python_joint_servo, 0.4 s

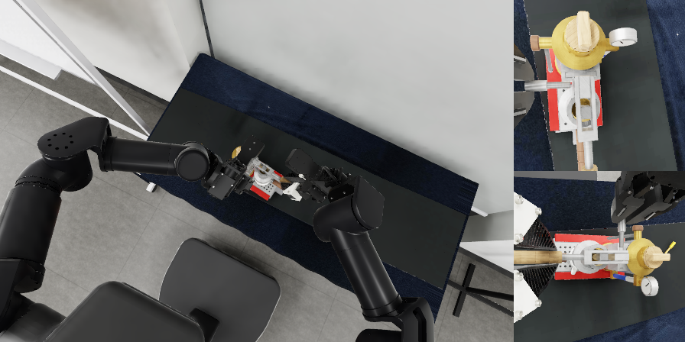R joints -56 -39 63 -98 -8 53 61, 500 -70 210, 5 41 -91, 99 -12 0, 18. L joints -69 32 -94 -95 129 27 65, 451 58 210, 28 -3 -96, -17 -98 -2, 11. Camera 273 -83 1174, 22 12 -97, 45 -89 -1
right.servo_j([-0.975, -0.682, 1.102, -1.716, -0.145, 0.927, 1.072])
right.gripper.move(0.018)
left.servo_j([-1.210, 0.564, -1.645, -1.659, 2.255, 0.480, 1.136])
left.gripper.move(0.011)

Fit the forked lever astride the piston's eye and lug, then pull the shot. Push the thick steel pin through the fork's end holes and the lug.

right.gripper.move(0.000)
left.servo_j([-1.217, 0.553, -1.643, -1.641, 2.264, 0.487, 1.138])
left.gripper.move(0.000)
